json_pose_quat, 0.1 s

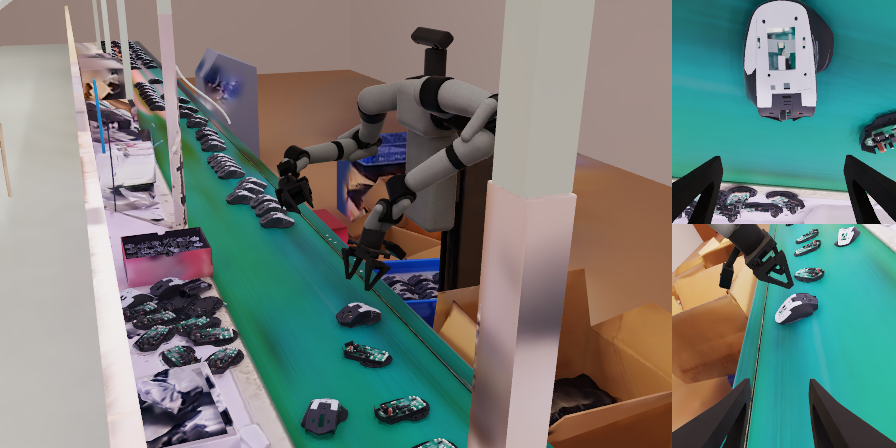R 344 -65 194, -11 96 -27, 94 1 -35, 37. L 315 276 109, 34 8 -94, -23 97 0, 78. Camera 916 1763 842, -32 -88 -34, -94 34 0
{"right": {"position": [0.344, -0.065, 0.194], "rotation": [0.516, -0.632, -0.486, -0.313], "gripper": 0.037}, "left": {"position": [0.315, 0.276, 0.109], "rotation": [0.176, -0.116, 0.977, 0.021], "gripper": 0.078}}

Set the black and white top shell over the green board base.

{"done": true}
